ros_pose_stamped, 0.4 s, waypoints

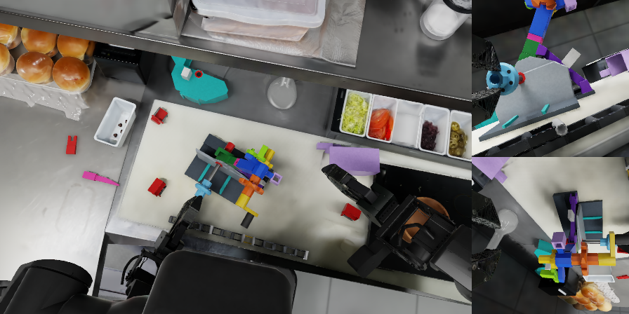R 364 -170 281, 46 64 -61, 19 60 77, 29. L 263 122 95, 96 -29 0, 10 34 -93, 23. Camera 153 -9 1110, 23 6 -97, 23 -97 0
right_pose: {position: {x: 0.3641, y: -0.1700, z: 0.2814}, orientation: {x: 0.190, y: 0.878, z: 0.402, w: 0.177}}
right_gripper: {position: 0.0289}
left_pose: {position: {x: 0.2634, y: 0.1221, z: 0.0951}, orientation: {x: -0.312, y: 0.636, z: -0.481, w: 0.516}}
left_gripper: {position: 0.0230}

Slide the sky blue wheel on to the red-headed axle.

right_pose: {position: {x: 0.3641, y: -0.1702, z: 0.2813}, orientation: {x: 0.190, y: 0.878, z: 0.402, w: 0.178}}
right_gripper: {position: 0.0299}
left_pose: {position: {x: 0.2658, y: 0.1193, z: 0.0964}, orientation: {x: -0.314, y: 0.636, z: -0.480, w: 0.516}}
left_gripper: {position: 0.0084}
